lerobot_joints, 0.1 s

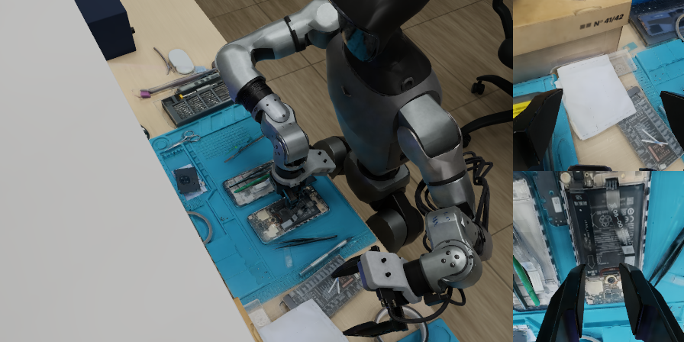R joints -91 -24 84 -18 -16 12 81, 172 25 44, -2 1 -100, 4 100 1, 27. L joints -5 49 53 -42 1 85 -83, 222 282 158, 75 -30 -59, -36 -93 3, 82. Camera 459 465 857, -26 -53 -81, -89 45 0
{"right_j1.pos": -90.9, "right_j2.pos": -24.2, "right_j3.pos": 84.0, "right_j4.pos": -18.3, "right_j5.pos": -15.9, "right_j6.pos": 12.1, "right_j7.pos": 81.4, "right_grip.pos": 33, "left_j1.pos": -5.0, "left_j2.pos": 48.7, "left_j3.pos": 53.2, "left_j4.pos": -42.0, "left_j5.pos": 1.2, "left_j6.pos": 84.7, "left_j7.pos": -82.7, "left_grip.pos": 100}

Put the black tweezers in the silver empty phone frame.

{"right_j1.pos": -96.6, "right_j2.pos": -7.3, "right_j3.pos": 85.2, "right_j4.pos": -6.0, "right_j5.pos": -11.0, "right_j6.pos": 26.1, "right_j7.pos": 80.9, "right_grip.pos": 33, "left_j1.pos": -5.0, "left_j2.pos": 48.7, "left_j3.pos": 53.2, "left_j4.pos": -42.0, "left_j5.pos": 1.1, "left_j6.pos": 84.7, "left_j7.pos": -82.7, "left_grip.pos": 100}
